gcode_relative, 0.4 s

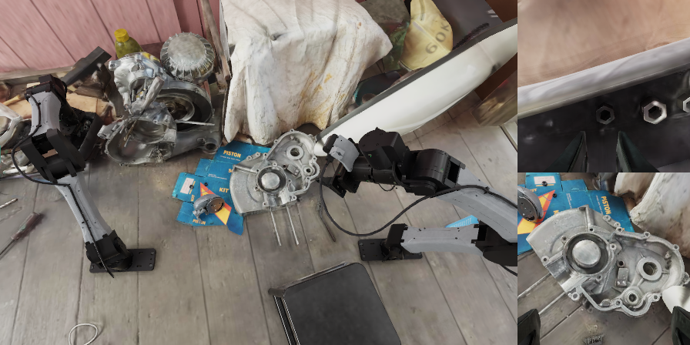R 165 -183 301, 45 57 -69, 86 -50 14, 85. L 476 668 49, 8 21 -97, 95 -31 2, 22. Camera -156 15 936, 44 -3 -90, -4 -100 1

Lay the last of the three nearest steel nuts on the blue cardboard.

T1 G91 G1 X0.0 Y0.0 Z0.0 A0.0 B0.0 C0.0 S85.0
T2 G91 G1 X1.5 Y1.9 Z-28.6 A-0.5 B0.3 C-0.4 S27.1
